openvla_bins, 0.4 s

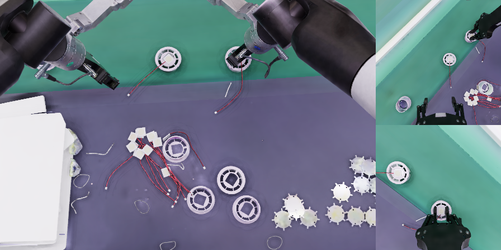R 109 -152 1013, -17 7 98, 72 -67 17, 22. L -174 -110 922, 18 7 98, 72 67 -17, 69. Camera 976, 0 -25 -97

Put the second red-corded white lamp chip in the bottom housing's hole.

128 128 128 128 128 127 40 128 128 128 128 128 128 255
